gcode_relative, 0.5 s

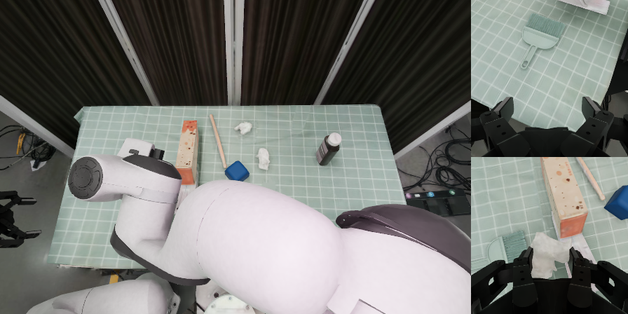R 323 231 196, 30 -6 -95, -19 -98 0, 42. L 195 554 179, 23 -44 -87, -89 -46 0, 85. Camera 110 1 915, 38 2 -93, 6 -100 1

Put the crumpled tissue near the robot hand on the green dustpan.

T1 G91 G1 X-31.3 Y73.8 Z-95.9 A0.0 B0.2 C16.6 S1.6
T2 G91 G1 X0.0 Y0.0 Z0.0 A0.0 B0.0 C0.0 S84.7
